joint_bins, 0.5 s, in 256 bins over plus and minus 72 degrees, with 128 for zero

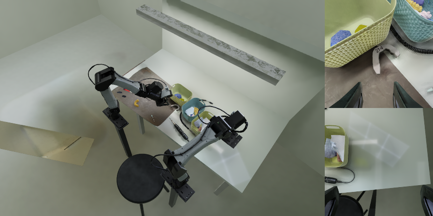R joints -12 77 99 -83 -6 -12, 279 -351 317, 49 0 -87, 2 -100 1, 98. L joints -31 84 40 -1 0 1, 327 118 84, 61 -35 -72, -51 -86 -2, 38. Camera -263 -464 1207, 39 41 -82, 73 -68 0

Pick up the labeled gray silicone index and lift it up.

128 128 128 128 128 128 255 128 128 128 128 128 129 95
